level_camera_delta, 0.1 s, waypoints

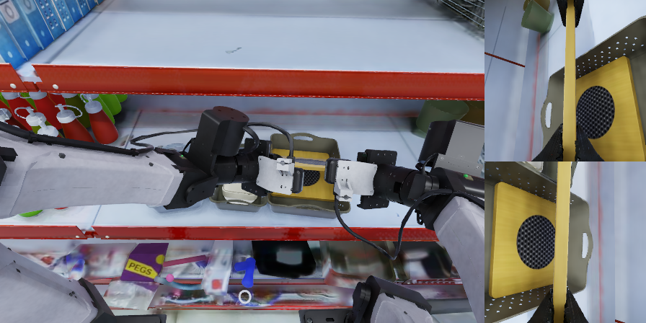R 210 388 342, -39 56 73, 6 -78 63, 7. L 100 391 355, 82 40 41, -6 77 -63, 7. Camera 548, 2 73 68, 100 -2 0

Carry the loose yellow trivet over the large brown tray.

R503494507507500500493 L505496506505503500493
